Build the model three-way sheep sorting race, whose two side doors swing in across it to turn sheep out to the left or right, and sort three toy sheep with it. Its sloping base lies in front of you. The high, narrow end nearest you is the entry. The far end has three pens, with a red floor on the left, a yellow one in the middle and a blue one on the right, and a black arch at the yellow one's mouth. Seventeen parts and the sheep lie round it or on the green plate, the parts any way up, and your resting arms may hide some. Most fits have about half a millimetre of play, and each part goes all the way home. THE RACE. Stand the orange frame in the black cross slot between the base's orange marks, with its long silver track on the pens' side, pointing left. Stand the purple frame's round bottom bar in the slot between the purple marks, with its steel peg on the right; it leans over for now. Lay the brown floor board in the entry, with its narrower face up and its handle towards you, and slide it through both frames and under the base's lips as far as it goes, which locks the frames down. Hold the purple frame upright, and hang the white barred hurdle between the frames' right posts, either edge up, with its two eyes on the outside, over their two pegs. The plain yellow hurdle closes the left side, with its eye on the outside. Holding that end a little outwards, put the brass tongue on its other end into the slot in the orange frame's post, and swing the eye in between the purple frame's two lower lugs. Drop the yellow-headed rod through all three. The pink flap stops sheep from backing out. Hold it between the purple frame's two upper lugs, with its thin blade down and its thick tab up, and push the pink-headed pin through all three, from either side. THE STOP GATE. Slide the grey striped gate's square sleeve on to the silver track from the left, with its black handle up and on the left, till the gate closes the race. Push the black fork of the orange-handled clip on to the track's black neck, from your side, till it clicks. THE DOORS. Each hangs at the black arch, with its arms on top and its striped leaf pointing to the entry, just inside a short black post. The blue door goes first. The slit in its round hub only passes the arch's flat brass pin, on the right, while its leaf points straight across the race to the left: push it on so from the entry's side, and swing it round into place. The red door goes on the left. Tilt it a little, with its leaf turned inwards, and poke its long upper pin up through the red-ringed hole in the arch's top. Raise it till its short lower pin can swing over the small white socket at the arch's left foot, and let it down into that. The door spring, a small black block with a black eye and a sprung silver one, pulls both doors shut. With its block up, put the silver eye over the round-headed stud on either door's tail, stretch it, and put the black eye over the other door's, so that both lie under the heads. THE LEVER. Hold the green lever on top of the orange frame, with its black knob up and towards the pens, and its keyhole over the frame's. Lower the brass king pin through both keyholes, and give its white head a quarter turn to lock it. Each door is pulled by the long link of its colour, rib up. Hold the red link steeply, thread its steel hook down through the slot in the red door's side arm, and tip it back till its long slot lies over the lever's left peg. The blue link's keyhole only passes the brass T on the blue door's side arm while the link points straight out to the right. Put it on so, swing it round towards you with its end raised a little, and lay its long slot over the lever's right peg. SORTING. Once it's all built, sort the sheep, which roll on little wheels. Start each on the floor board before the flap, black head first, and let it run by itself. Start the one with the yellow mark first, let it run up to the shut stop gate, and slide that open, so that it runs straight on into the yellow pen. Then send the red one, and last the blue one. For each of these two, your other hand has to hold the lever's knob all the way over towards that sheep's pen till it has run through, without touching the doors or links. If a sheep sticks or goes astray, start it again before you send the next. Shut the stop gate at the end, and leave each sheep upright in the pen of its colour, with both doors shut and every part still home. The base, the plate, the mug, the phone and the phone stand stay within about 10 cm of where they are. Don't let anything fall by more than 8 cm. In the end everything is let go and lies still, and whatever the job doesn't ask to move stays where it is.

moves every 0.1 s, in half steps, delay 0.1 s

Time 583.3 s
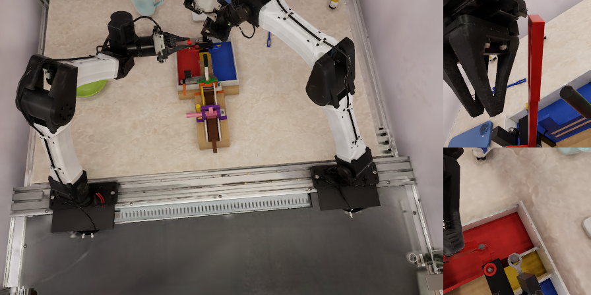C574 R486692398439576524531495595024 L477694388597516520509552415017

L500510500
L500510500
L500510500
L500510500
L500510500
L500510502
L500510500
L500510500
L502510500
L500508500
L500508500
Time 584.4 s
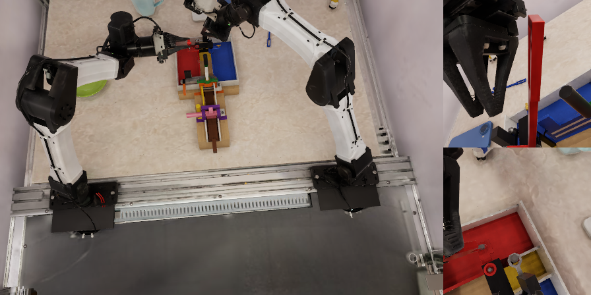C574 R486692398439576524531495595024 L477694388597516520509552415017

L500504502
L500506500
L500504500
L500504500
L500504500
L500504500
L500504500
L500504500
L500504500
L500504500
hold
L500500500
L498500500
hold
L496500499
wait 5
L500502498
hold
L500504498
L500504500
L500504500
L500504500
L500504500
L500504500
L500504500
L500504500
L500504500
L500504500
L500504500
L500504500
L500504500
L500504500
L500504500
L500502500
L500500500498498502490
L500496500
L500488502
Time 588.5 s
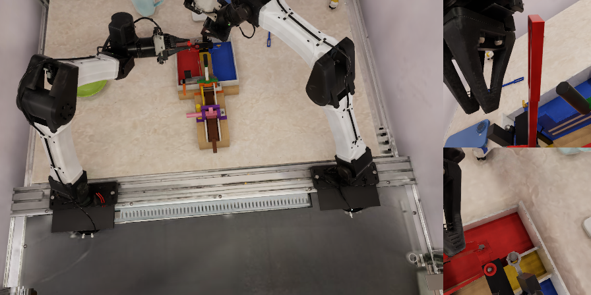C574 R486692398439576524531495595024 L476695388597517520509551414017

L498484502
L500484502
L500484502
L500486502
L500486502
L498486502
L500486502
L497486504
L500486502
L500486502
L500486500
